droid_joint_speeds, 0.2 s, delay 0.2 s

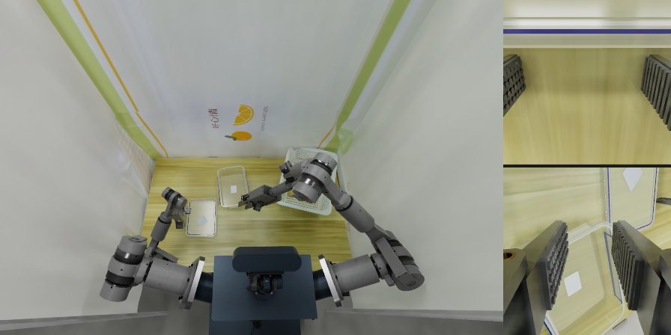R joints -120 -112 123 -109 115 -31 -47, 316 55 154, 3 58 -81, 9 81 58, 29. L joints 65 103 -81 -111 -11 129 56, 307 359 6, 0 1 -100, -100 0 0, 73. Camera -97 45 1324, 46 -2 -89, -2 -100 1

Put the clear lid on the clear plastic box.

[-0.34, -0.19, 0.15, 0.49, 0.16, 0.20, -0.28, 0.63, 0.00, -0.01, -0.01, 0.00, 0.00, 0.01, 0.02, 0.09]
